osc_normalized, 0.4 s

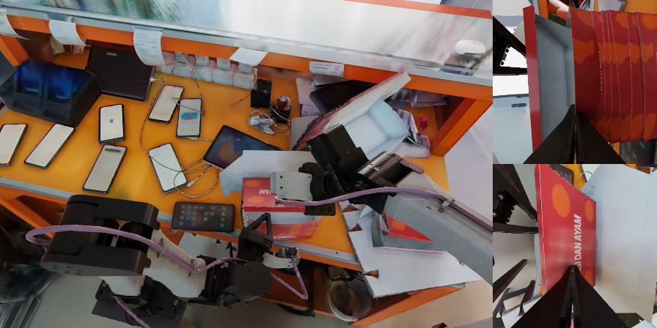R 248 1 208, 26 44 -86, 91 19 37, 0. L 199 59 155, 98 -15 -11, -11 4 -99, 0. Camera -97 37 812, 54 12 -83, 22 -97 0

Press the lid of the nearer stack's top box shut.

[0.000, 0.001, 0.002, 0.000, 0.000, 0.000, 1.00, -0.004, -0.006, -0.028, 0.002, -0.010, 0.005, 1.00]
